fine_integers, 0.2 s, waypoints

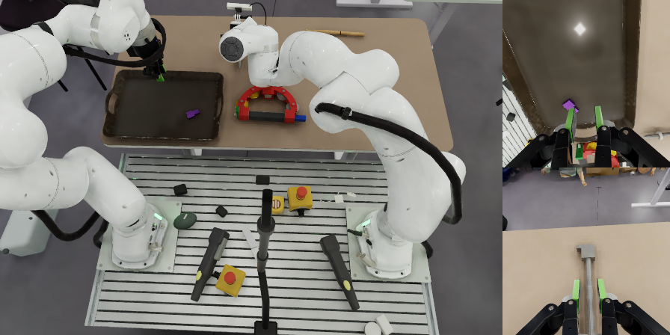R 676 97 53, 77 -1 -64, -1 -100 0, 26. L 415 337 151, 0 -9 -100, 100 -6 0, 29. Camera -313 9 1073, 41 2 -91, 4 -100 -1
67610,9689,5264,28406,-131,13236,2606,41488,33723,15077,22383,21154,-962,2912

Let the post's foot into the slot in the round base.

67852,9660,4164,28407,-128,13214,2629,41473,33714,15079,22383,21155,-965,2930
